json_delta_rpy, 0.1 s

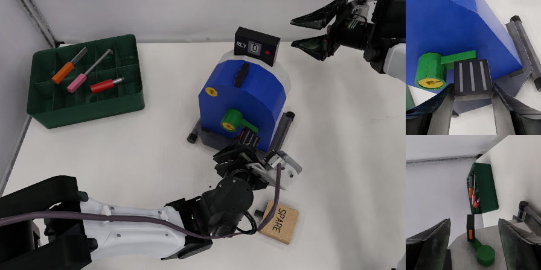R 575 -169 191, 60 77 -23, -12 -20 -97, 59. L 292 -42 140, 91 -40 -14, -40 -70 -59, 41. Camera -3 6 703, 50 7 -86, 4 -100 -5

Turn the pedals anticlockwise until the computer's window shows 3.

{"right": {"position": {"x": 0.3, "y": -0.3, "z": -0.4}, "grip": 0.71}, "left": {"grip": 0.00}}
